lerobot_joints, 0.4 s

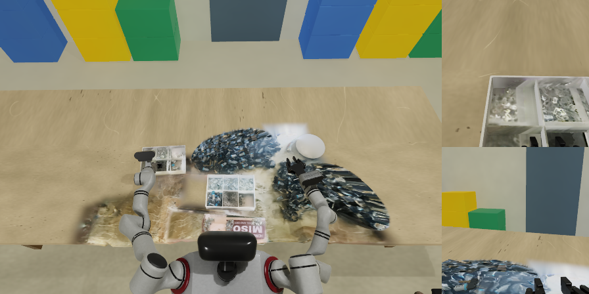R joints 10 112 -59 -87 -108 -49 124, 527 -327 181, 93 27 -25, 28 -96 3, 27. L joints -45 -95 84 38 145 44 -180, 596 386 27, 63 9 -77, 8 -100 -5, 26. Camera -97 9 1317, 53 1 -85, 0 -100 -1
{"right_j1.pos": 9.8, "right_j2.pos": 111.8, "right_j3.pos": -58.8, "right_j4.pos": -87.4, "right_j5.pos": -108.4, "right_j6.pos": -49.2, "right_j7.pos": 124.2, "right_grip.pos": 42, "left_j1.pos": -44.8, "left_j2.pos": -94.9, "left_j3.pos": 84.0, "left_j4.pos": 37.6, "left_j5.pos": 144.7, "left_j6.pos": 44.0, "left_j7.pos": -179.8, "left_grip.pos": 42}

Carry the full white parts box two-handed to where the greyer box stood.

{"right_j1.pos": 9.0, "right_j2.pos": 109.4, "right_j3.pos": -59.5, "right_j4.pos": -87.6, "right_j5.pos": -106.1, "right_j6.pos": -53.3, "right_j7.pos": 122.5, "right_grip.pos": 42, "left_j1.pos": -41.5, "left_j2.pos": -94.3, "left_j3.pos": 84.4, "left_j4.pos": 46.0, "left_j5.pos": 146.4, "left_j6.pos": 48.2, "left_j7.pos": -183.1, "left_grip.pos": 42}
